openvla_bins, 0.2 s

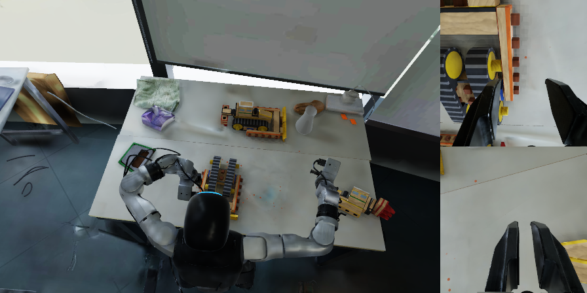R 413 109 1074, 31 -26 91, 91 35 -21, 9. L -103 148 1072, 11 43 89, -97 -14 19, 40. Camera 1107, 0 -51 -86

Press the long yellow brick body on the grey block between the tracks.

140 133 132 128 142 152 28 128 128 128 128 128 128 123
